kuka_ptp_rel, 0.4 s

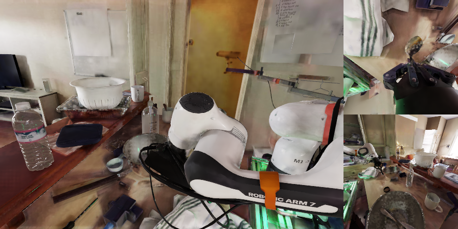R joints -45 -79 90 -147 62 119 91, 386 185 100, 28 -37 -89, 95 -2 31, 8. Camera 214 636 505, 35 -86 -38, -92 -39 4

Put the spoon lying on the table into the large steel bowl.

PTP_REL {A1 0.20, A2 0.72, A3 0.13, A4 -0.10, A5 -0.66, A6 0.72, A7 0.38}
GRIP(0.3)
